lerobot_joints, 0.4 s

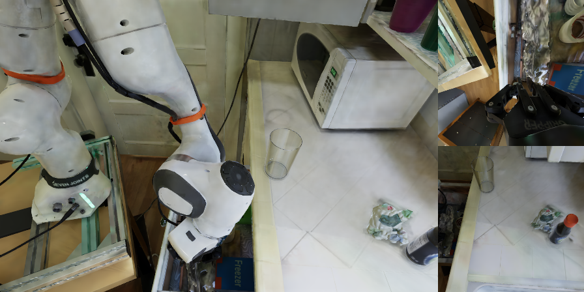R joints -15 19 -32 -143 -2 145 68, 224 -320 -93, -33 7 -94, 86 -39 -33, 18. Camera 211 -565 555, 27 66 -70, 92 -38 0
{"j1.pos": -15.2, "j2.pos": 19.1, "j3.pos": -32.1, "j4.pos": -143.4, "j5.pos": -2.4, "j6.pos": 144.7, "j7.pos": 68.3, "grip.pos": 21}

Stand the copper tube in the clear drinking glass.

{"j1.pos": -22.3, "j2.pos": 32.0, "j3.pos": -25.4, "j4.pos": -142.1, "j5.pos": 2.5, "j6.pos": 156.5, "j7.pos": 62.7, "grip.pos": 22}
